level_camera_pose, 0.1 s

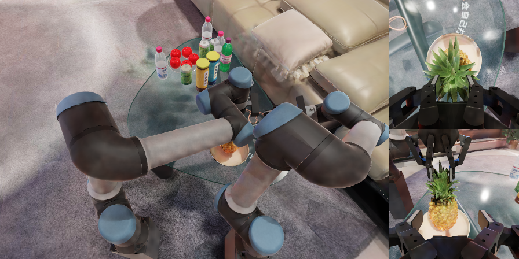R 313 850 573, -91 41 6, 7 0 100, 85. L 174 849 557, 7 100 1, -7 1 -100, 39. Camera 1081, 1 85 53, 100 -1 0
R578712393409541506507500600085 L543712389507600501493501400039

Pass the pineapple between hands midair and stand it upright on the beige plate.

R580712393409541506506500600085 L543714389507600501493501400000
